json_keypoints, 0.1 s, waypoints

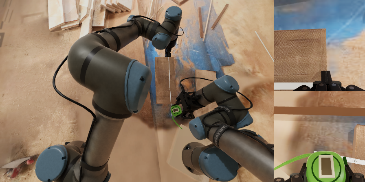R 237 -219 23, -14 43 -89, 98 18 -7, 58. L 612 -193 18, 0 -9 -100, 100 -3 0, 1. Camera 74 -1 761, 36 1 -93, 1 -100 0
{"right": {"points": [253.7, -270.7, 129.5, 198.7, -226.0, 25.1, 275.5, -211.8, 20.0]}, "left": {"points": [612.6, -182.0, 137.9, 623.0, -193.2, 18.3, 601.6, -192.5, 18.3]}}

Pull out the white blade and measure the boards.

{"right": {"points": [251.3, -272.7, 122.5, 215.5, -224.5, 16.8, 252.6, -217.6, 14.2]}, "left": {"points": [614.9, -179.4, 132.7, 624.9, -190.7, 13.2, 604.5, -190.0, 13.2]}}
